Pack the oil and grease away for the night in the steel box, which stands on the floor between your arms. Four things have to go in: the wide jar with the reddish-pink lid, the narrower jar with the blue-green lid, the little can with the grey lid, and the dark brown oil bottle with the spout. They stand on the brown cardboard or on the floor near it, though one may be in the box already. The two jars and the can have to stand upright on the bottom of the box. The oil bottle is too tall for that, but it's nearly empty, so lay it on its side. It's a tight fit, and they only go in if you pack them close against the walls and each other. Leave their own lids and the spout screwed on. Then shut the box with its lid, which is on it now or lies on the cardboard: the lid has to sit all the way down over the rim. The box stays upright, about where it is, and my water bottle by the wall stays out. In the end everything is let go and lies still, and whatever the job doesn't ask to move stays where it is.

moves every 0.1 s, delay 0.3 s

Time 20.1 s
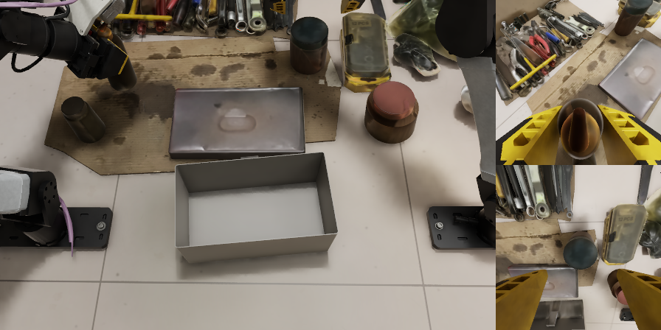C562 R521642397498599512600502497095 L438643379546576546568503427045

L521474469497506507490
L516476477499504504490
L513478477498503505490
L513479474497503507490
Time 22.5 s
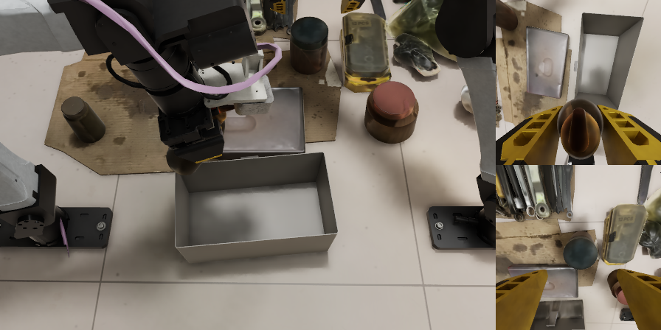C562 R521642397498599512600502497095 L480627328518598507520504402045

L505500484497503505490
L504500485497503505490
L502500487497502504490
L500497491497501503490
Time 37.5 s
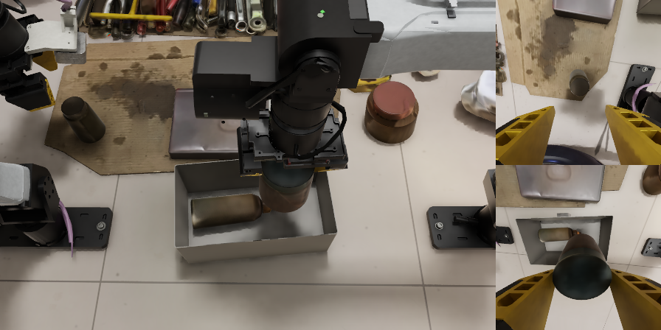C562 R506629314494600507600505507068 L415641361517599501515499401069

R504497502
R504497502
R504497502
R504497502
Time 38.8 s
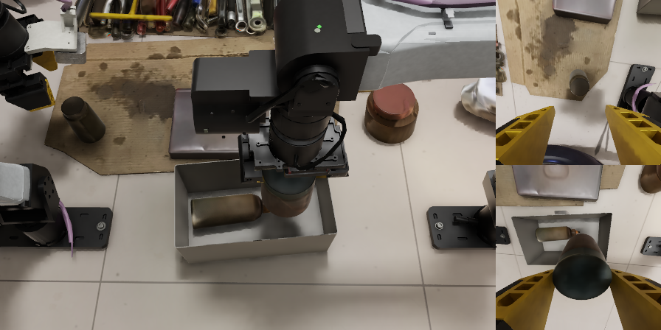C562 R506630313495600509600504506068 L415641361517599501515499401069

hold
R504509497500500497490
R508518494499499494490
R510530493499499494490
R509536493499500497490
R505537494
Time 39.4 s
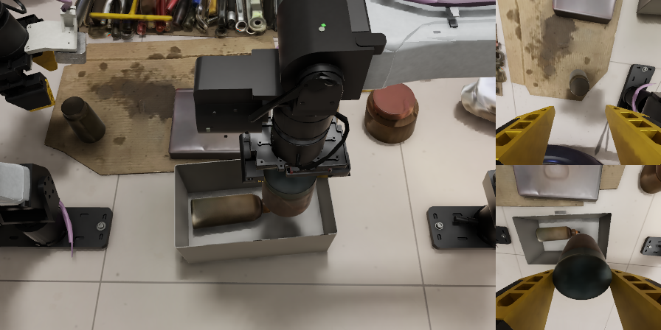C562 R507631312496600509600503506068 L415641361516599501515499401069

R501535494499501503490
R495530494499501504490
R495529495499500504490
R487522496499500503490
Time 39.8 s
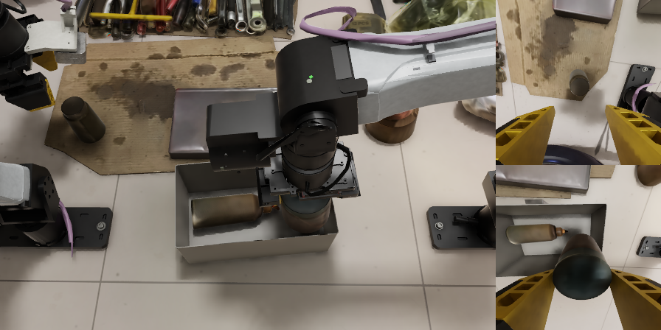C562 R512642311504599509600495507068 L415641361516599501515499401069

R480516496499501503490
R471509496
R467509496
R465507497
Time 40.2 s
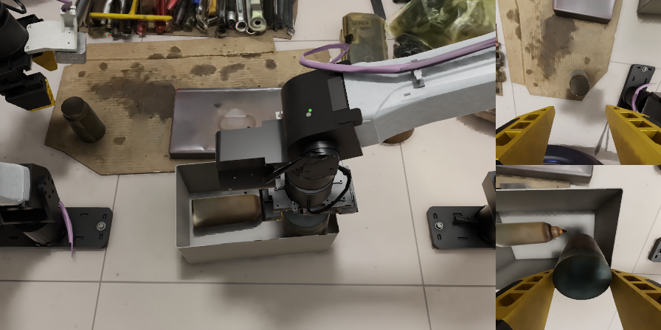C562 R512651309502600509600497507068 L415641361516599501515499401069

R467505497
R470505497
R472506497
R473506497
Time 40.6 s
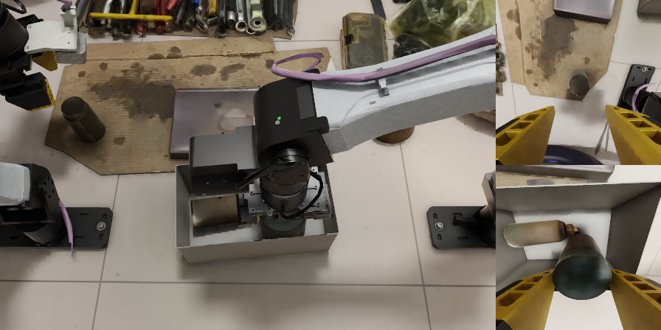C562 R503653309500600509600499507068 L415641361516599501515499401069

R473506498
R473506498
R475506499499500497490
R482506500499500497490
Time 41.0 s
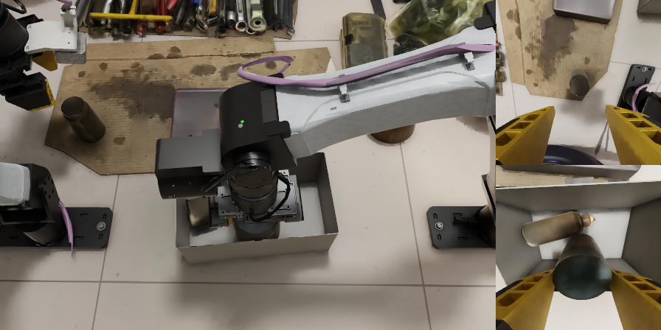C562 R494653308498600509600501507068 L415641361516599501515499401069

R486507500499500497490
R489507500500500497490
R488508500500500497490
R487508501
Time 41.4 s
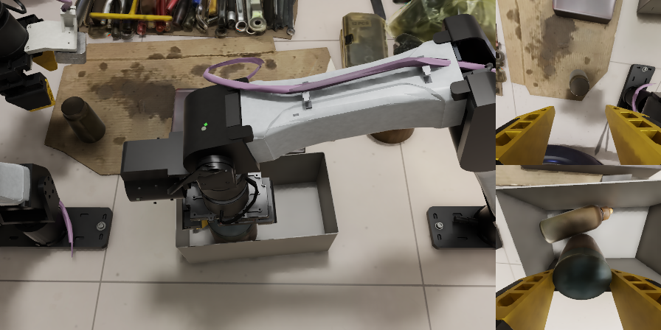C562 R486653308498600508600502507068 L415641361516599501515499401069

R490508501
R493511501
R496513500
R496516500
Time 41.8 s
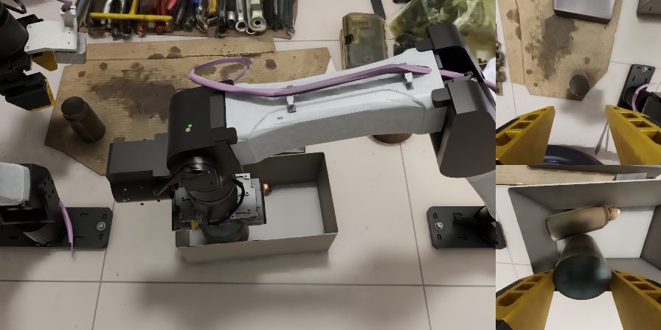C562 R482653307498600508600501507068 L415641361516599501515499401069

R496515500
R496513500
R497512500
R497511500
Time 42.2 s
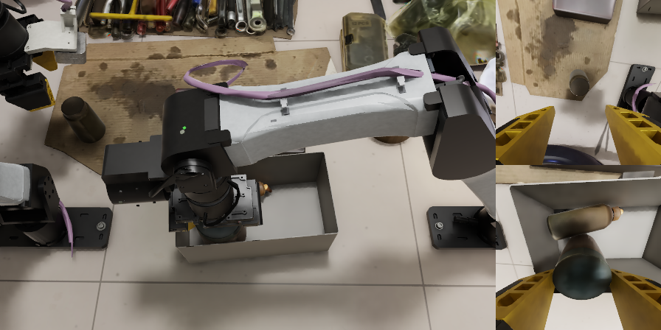C562 R481654307499600508600501507068 L415641361516599501515499401069

R497511500
R497511500
R497510500
R497505500
R498499500
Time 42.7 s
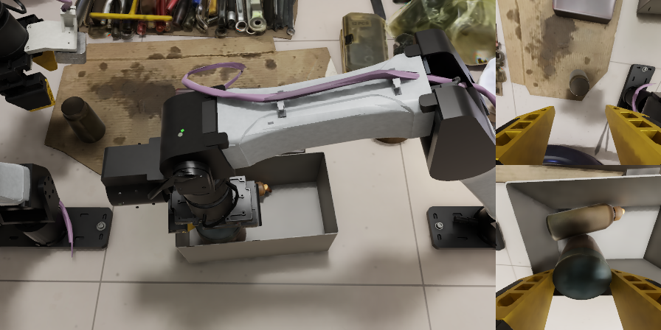C562 R481655307500600508600500507068 L415641361516599501515499401069

R499498500
hold
hold
R500499500500500500514
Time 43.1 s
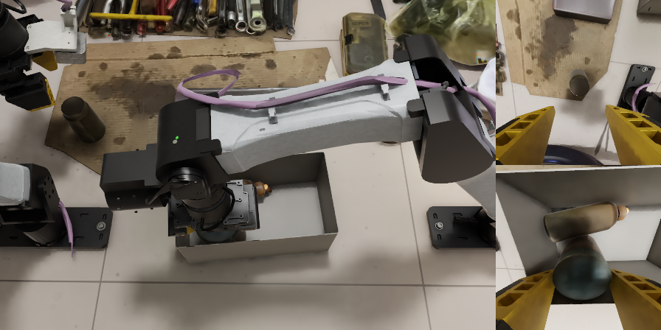C562 R481657307501600508600498507068 L415641361516599501515499401069

R500499500500500500507
R500500500500500500505
hold
R501502500
R502502500
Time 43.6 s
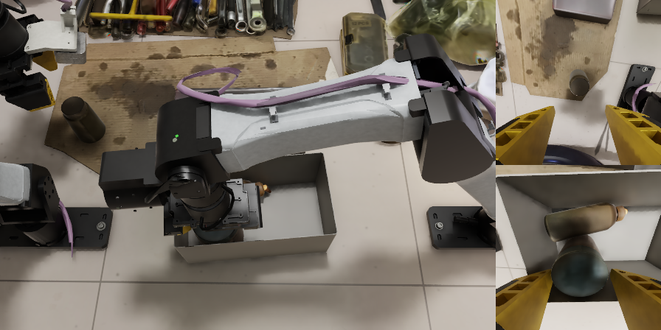C562 R480657307500600509600499507076 L415641361516599501515499401069

R502502500
R502495500 L503511500
R502488500500500500500 L505522499
R507474504500497502500 L508534499
R513463508500495504500 L509540500
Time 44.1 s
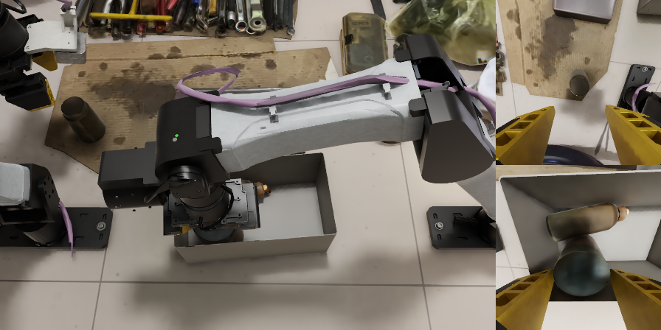C562 R480657307500600509600500507074 L415641361516599501515499401069

R514465509500494504500 L507529504503499500500
R524470515500489504500 L505520507504499500500
R533481523500485502500 L504514508504499500500
R537492528501483500500 L504514505503499500500
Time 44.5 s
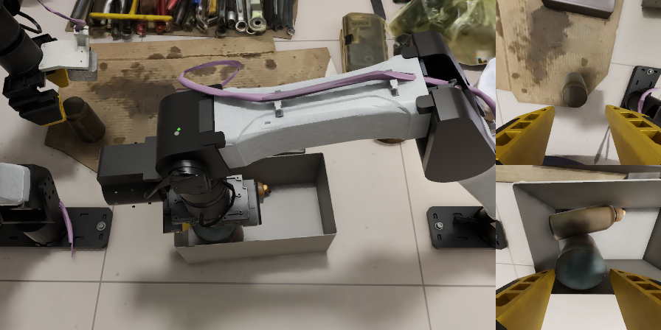C562 R481653307498600508600501509074 L416650359516599498515495401069

R533493529501481502521 L503511501
R530492526500478504521 L502508500
R528492524500478504512 L501505500
R528491525500477505500 L501505499
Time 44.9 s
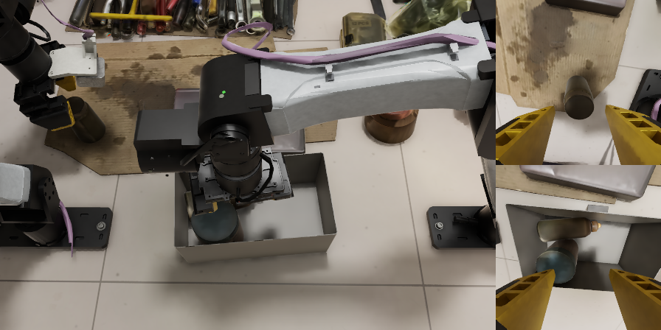C562 R490648313498600508598500518074 L417654361517599501515498401069

R529492525500477504500 L501504498
R529494523500477504500 L501504497
R529494522500477504500 L501503498
R530495522499476504500 L501501499
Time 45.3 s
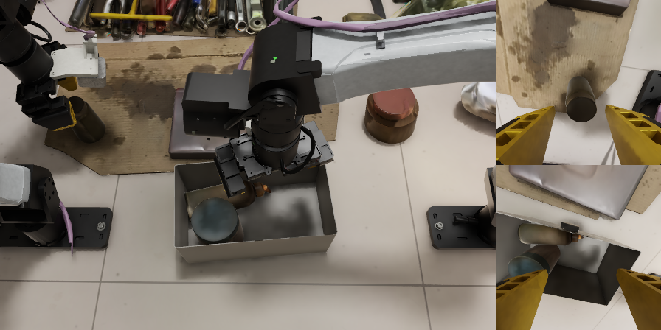C562 R501648321497600509594500534094 L417655361517599502516499401069

R529495521499477503500
R529495522499476503500
R530496521499475503500 L500499500
R530497520499476503500 L500499500
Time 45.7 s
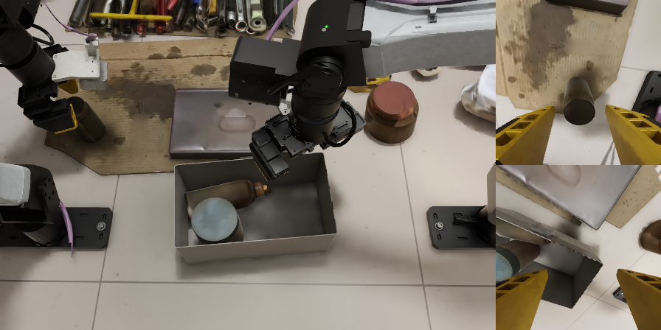C562 R514647331495600508585500553094 L418656361517599501516499401069

R531497520500475503500 L500499499500501500460
R531496520500474504500 L500499499500501500460
R529497519500475504500 L500499500500500500460
R530497520500474504500 L500499499500500500462
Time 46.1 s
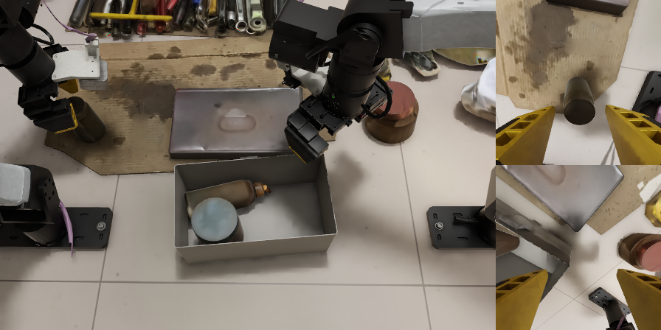C562 R525647339494600507574500567094 L418656361516599502516499401060

R530498520500473503500 L500499499500500500462
R529498519499474503500 L500499499500500500462
R530498518499474503500
R531499517499473503500
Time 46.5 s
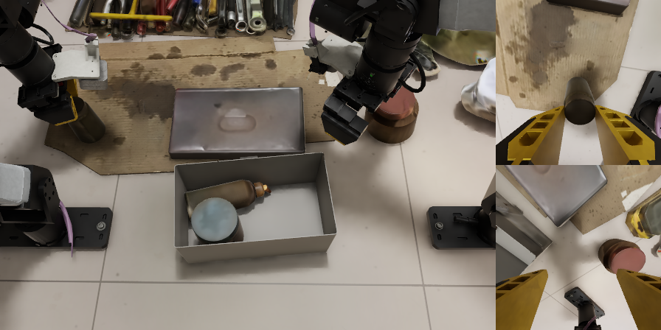C562 R535647347493600507563499578094 L417656361516599502516499401039

R527499513499475503500
R525499511499475503500
R523498510499476504500
R520498508499479504500 L500489501
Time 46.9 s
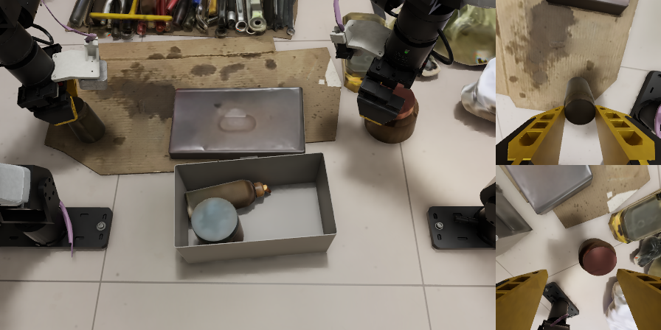C562 R546647356492599506548499588094 L417656361516599502516499401039

R514498505499482504500 L500478501
R505498499498486504500 L506465498
R499498496498490504500 L513458496501501499490
R496498495498494504500 L514463491
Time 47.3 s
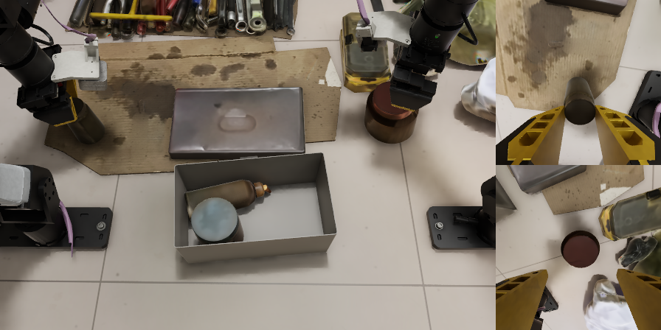C562 R556647362491600505532498595094 L417655360516599501516499401039

R496498496498496504500 L520470484499499498490
R496498496498497504500 L526476480498498497490
R496498496498498504500 L532476478499498497490
R497498496498499504500 L523481487499496497490
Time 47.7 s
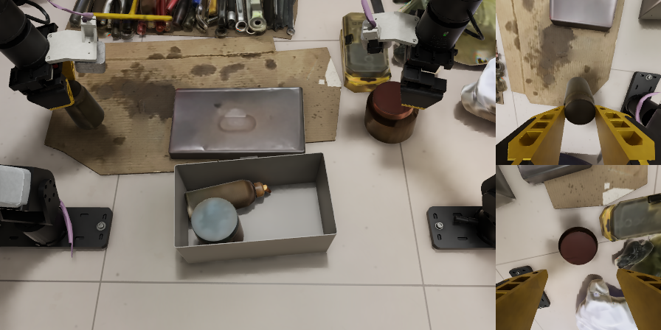C562 R558647363491600504522498597094 L421643360517599504513501401039

R498498497498499503500 L523480489500494497490
R499499499 L526480488500494497490
R499499499 L533475485501496496490
L524480490501495497490
